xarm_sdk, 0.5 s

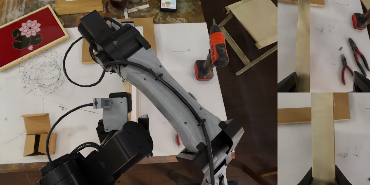R 420 18 203, 47 -11 -87, -6 -99 10, 19. L 224 11 244, 63 -30 -72, -8 -94 32, 67. Camera 132 0 702, 34 -2 -94, -5 -100 0
right.set_servo_cartesian([419.9, 18.1, 202.7, 173.7, -28.5, -0.4])
right.set_gripper_position(162)
left.set_servo_cartesian([224.4, 10.9, 244.5, 156.0, -38.4, 10.6])
left.set_gripper_position(584)

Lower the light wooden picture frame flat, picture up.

right.set_servo_cartesian([421.0, 15.8, 210.6, 173.9, -29.5, -0.5])
right.set_gripper_position(0)
left.set_servo_cartesian([239.2, 25.3, 215.0, 171.5, -44.8, 2.0])
left.set_gripper_position(590)
